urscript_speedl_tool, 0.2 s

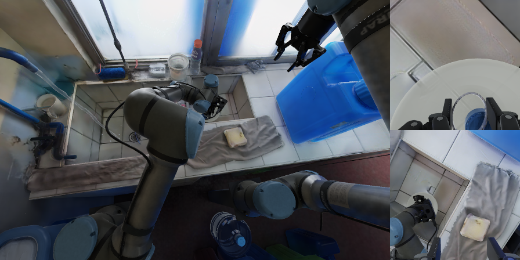R 332 366 407, 0 100 0, 61 0 -79, 55. L 182 905 492, 18 98 -10, -55 1 -83, 41. Camera 1060, 8 92 38, 100 -8 0

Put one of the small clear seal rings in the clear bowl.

speedl(in_tool([0.000, 0.000, 0.000, 0.00, 0.00, 0.00]), a=5) # right
rq_move(96) # right
speedl(in_tool([0.003, -0.003, -0.025, 0.01, 0.03, -0.01]), a=5) # left
rq_move(80) # left
